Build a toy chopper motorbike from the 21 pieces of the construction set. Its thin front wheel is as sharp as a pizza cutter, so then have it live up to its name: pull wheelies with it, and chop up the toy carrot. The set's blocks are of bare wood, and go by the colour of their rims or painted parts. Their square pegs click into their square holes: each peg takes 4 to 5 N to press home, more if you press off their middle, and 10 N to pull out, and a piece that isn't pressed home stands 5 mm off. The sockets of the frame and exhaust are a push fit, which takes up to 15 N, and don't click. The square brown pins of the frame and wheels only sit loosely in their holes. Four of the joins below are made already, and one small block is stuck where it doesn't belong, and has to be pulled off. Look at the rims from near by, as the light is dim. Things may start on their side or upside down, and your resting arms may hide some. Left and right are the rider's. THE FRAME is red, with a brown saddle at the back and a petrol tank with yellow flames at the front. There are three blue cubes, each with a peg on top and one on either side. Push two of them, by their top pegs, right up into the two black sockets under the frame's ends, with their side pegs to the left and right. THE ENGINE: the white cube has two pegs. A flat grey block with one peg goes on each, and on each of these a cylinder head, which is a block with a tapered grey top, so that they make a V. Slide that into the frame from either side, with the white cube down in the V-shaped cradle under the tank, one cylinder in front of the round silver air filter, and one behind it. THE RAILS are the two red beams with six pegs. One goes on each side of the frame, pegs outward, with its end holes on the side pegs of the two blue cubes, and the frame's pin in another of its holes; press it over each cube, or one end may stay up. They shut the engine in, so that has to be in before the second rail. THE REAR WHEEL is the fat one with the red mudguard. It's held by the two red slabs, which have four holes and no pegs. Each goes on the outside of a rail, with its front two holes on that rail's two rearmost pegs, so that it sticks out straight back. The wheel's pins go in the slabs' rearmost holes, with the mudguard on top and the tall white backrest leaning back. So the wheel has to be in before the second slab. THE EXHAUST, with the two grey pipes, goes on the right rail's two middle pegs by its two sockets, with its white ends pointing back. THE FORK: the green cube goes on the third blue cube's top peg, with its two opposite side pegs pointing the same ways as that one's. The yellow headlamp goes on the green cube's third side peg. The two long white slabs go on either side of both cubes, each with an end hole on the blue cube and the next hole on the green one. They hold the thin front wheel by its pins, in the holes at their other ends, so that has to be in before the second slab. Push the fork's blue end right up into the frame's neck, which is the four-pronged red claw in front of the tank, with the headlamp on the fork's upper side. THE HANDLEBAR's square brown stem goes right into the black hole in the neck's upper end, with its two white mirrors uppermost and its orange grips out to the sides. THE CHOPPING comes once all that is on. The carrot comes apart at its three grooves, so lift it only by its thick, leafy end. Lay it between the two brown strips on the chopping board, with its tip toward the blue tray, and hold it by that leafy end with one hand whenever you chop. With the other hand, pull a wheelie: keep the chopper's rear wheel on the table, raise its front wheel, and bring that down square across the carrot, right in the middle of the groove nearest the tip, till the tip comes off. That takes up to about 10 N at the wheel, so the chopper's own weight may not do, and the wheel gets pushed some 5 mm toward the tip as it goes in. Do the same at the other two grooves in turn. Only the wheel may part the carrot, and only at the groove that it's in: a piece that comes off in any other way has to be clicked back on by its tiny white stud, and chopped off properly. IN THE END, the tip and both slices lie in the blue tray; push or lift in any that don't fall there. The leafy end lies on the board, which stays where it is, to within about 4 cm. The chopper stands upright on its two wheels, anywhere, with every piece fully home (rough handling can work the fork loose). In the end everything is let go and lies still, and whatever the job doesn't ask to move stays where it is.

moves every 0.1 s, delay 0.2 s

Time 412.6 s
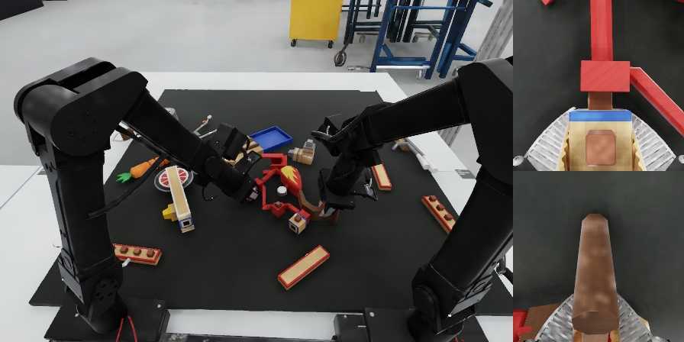C541 R540633361480598508497508400014 L496638382542582540570499429031

L499497498
L499496499
L500496499
L500496499
L500496499
L500496499
L500496499
L500496499
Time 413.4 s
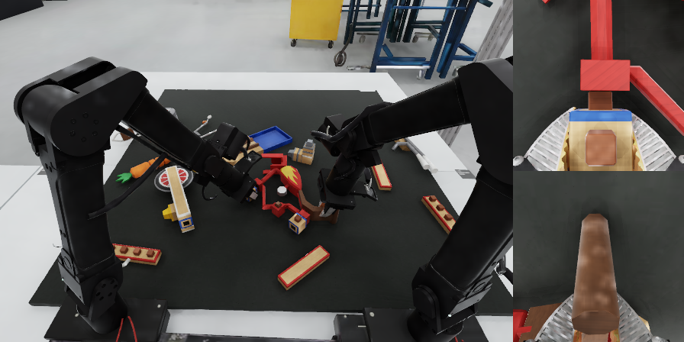C541 R540633361480598508498508400014 L496638382541582540571499429031

L500496499
L500496500
L500496500
L500496500
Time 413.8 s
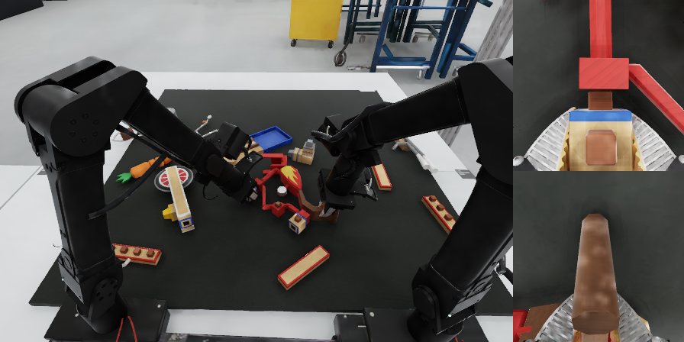C541 R540633361480598508498508400014 L496638382539583539571500429031

L500496500
L500496500
L501496501
L501497501
L502497502
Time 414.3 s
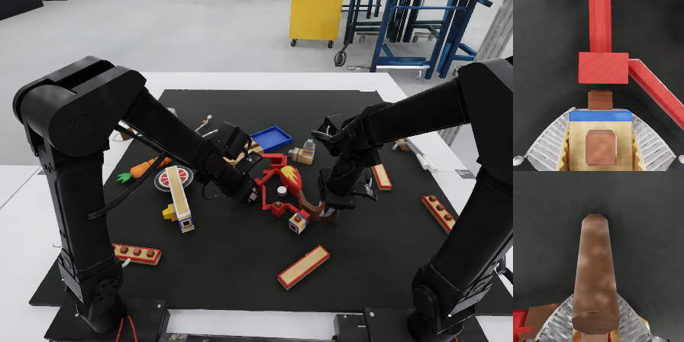C541 R540633361480598508498508400014 L495638381538584538571500429031

L502497502
L502497502
L502497502
L502497502
L502497502
L502497502
L502497502
L502497502
L502497502
L501498502
L501498502
L501498502
L501499502
L501499502
L501498501
L501498502
L502498501
L501499501
L501499501
L501499502
L501499502
L501499502
L501499502
L501499502
L501499502
L501499502
L501499502
L501499502
L501499502
L501499502
L501499502
L501499501
L501499501
L501499501
L501499501
L501499501
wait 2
L500499501500501500490
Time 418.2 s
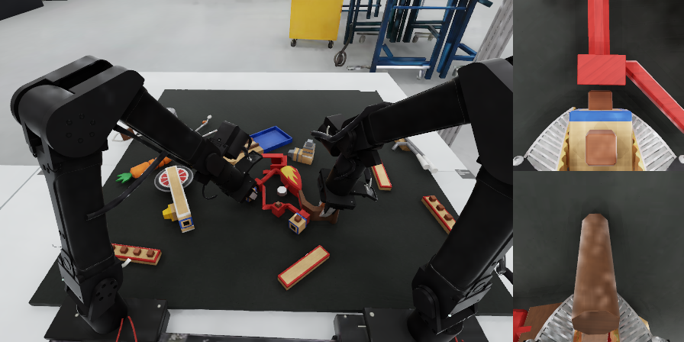C541 R540633361480598508498508400014 L496637381539583539571500429031

hold
hold
hold
hold
hold
